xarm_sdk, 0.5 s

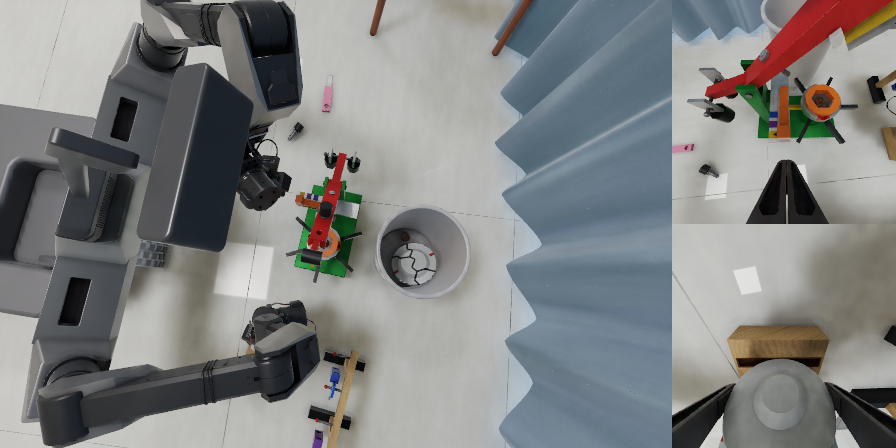R 202 -296 79, -7 -50 -86, 99 -14 1, 84. L 207 95 290, 33 -2 -94, -8 -100 -1, 0. Camera 365 -89 1080, -2 16 -99, 99 15 0
right.set_servo_cartesian([202.2, -295.7, 79.2, 179.5, 30.2, 81.5])
right.set_gripper_position(752)
left.set_servo_cartesian([207.2, 95.2, 290.4, -179.3, -19.5, -4.6])
left.set_gripper_position(0)

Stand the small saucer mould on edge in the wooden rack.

right.set_servo_cartesian([201.4, -294.8, 62.6, 179.6, 30.4, 81.7])
right.set_gripper_position(385)
left.set_servo_cartesian([207.5, 95.4, 290.5, -179.3, -19.6, -4.6])
